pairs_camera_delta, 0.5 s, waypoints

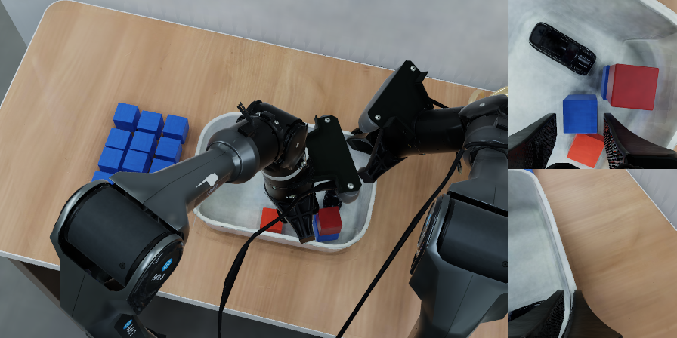R 151 -45 1007, -60 2 80, 57 -69 45, 10. L 61 46 981, 18 39 90, 26 86 -43, 42. Camera 959, 0 -43 -90

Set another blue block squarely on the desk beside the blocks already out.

R: position x=-1 y=+1 z=+0 rotation rx=-0.3 ry=+0.3 rz=-0.4 grip=-5 | L: position x=+2 y=+9 z=+18 rotation rx=-0.2 ry=-0.3 rz=-0.6 grip=-5
